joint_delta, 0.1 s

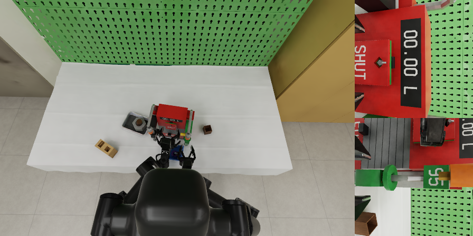R joints 5 -32 58 -115 -19 -1 -63, 375 -69 156, 99 -2 -15, -2 -100 1, 49. L joints 9 14 -35 -130 12 33 36, 455 35 245, 98 -11 -17, -11 -99 0, 81. Camera 70 -6 1249, 42 0 -91, 5 -100 2

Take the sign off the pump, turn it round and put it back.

R500500500500500500500499 L479508494513527494516501
